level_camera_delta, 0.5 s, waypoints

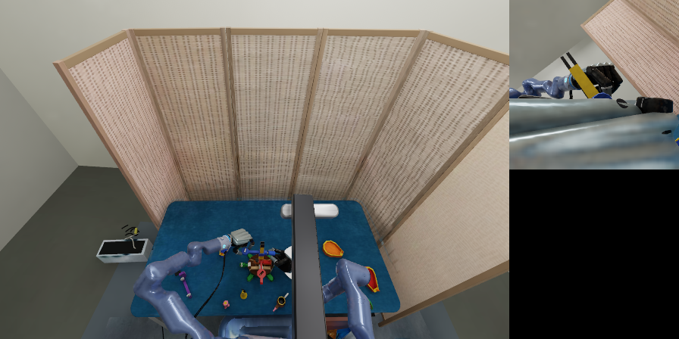R 88 1110 473, -79 -57 24, -15 56 82, 40, tips -35 80 131, -33 141 133, -28 83 92, -42 84 79, -72 97 93. L -51 1084 480, 18 89 -42, 79 12 61, 38, tips 17 80 124, 15 138 128, 15 85 84, 29 85 71, 58 99 87. Camera 1302, 0 72 70, 100 0 0

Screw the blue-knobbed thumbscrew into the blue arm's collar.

R503504501563518504506t500501500i500500500 L500500500500500500462t500500500i500499500l500500500
